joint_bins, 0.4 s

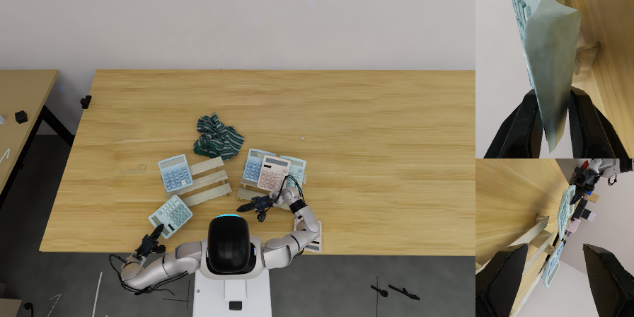R joints -36 -54 34 3 -79 -73 -30, 210 -26 149, -17 93 -34, -41 25 88, 46. L joints 40 72 -14 23 62 -22 71, 158 309 80, 88 -45 -15, -1 30 -95, 16. Camera -166 -20 1192, 51 0 -86, 0 -100 0

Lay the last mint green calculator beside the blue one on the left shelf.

128 128 128 128 128 128 128 139 101 138 119 100 158 131 121 0
